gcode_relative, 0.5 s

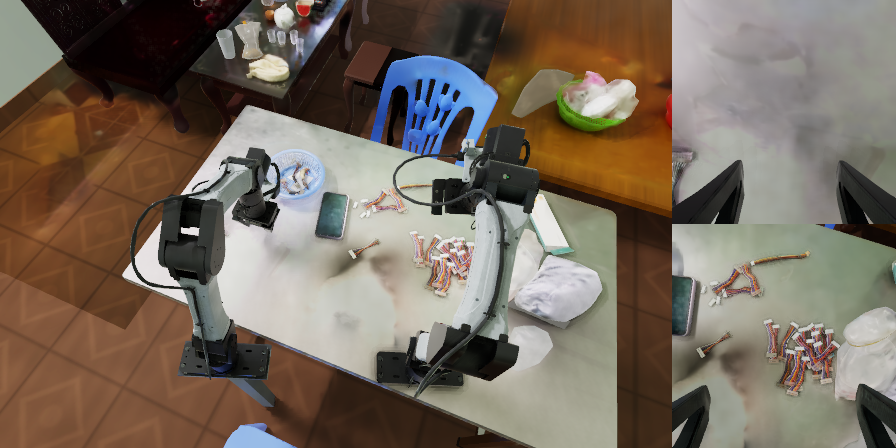R 273 -275 311, 49 -1 -87, -1 -100 1, 97. L 346 192 58, 3 2 -100, -25 -97 -3, 62. Camera -187 -35 956, 52 2 -85, 5 -100 1

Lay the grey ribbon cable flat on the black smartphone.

T1 G91 G1 X0.0 Y0.0 Z0.0 A0.0 B0.0 C0.0 S98.1
T2 G91 G1 X-25.1 Y68.3 Z0.1 A-0.2 B0.2 C-4.9 S44.7
